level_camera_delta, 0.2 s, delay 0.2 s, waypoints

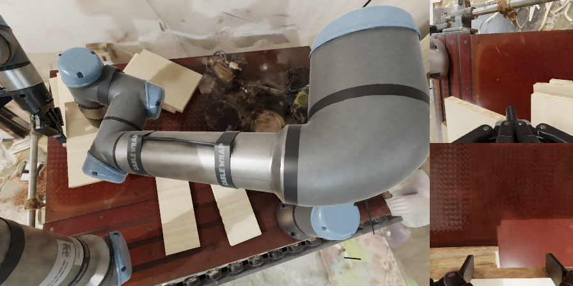R -266 638 249, -17 98 -5, 27 0 -96, 88. L -394 622 219, 20 81 -55, -22 59 78, 0. Camera 747, 10 93 34, 99 -11 0

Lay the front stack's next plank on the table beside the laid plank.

R513495465500499502500 L522499470501498499500
